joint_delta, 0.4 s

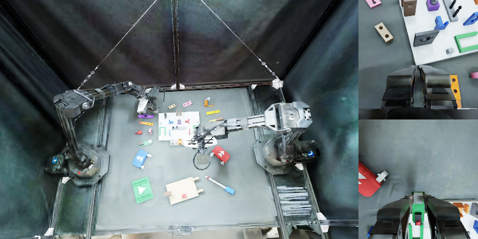R joints -8 12 17 4 58 -98, 45 -83 56, -4 3 -100, 1 100 3, 15. L joints 56 23 17 -49 53 99, 275 125 33, -26 -58 -77, -96 26 13, 0. Camera -269 8 1036, 44 -1 -90, -5 -100 -2

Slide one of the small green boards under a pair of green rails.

R488519506498489487485 L497501501497503503500
